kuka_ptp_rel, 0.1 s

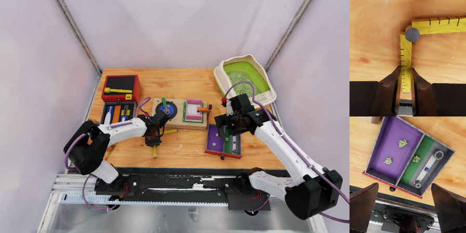R joints 19 66 55 -55 1 1, 220 -228 136, 38 12 -92, 31 -95 0, 86. L joints -40 91 49 -39 -10 -46, 199 140 18, 21 4 -98, 11 -99 -1, 14. Camera -115 11 854, 50 2 -86, 2 -100 -2

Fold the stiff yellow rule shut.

R: GRIP(86.9)
L: PTP_REL {A1 -0.46, A2 0.58, A3 0.87, A4 -0.87, A5 -0.48, A6 -3.29}
L: GRIP(0.0)
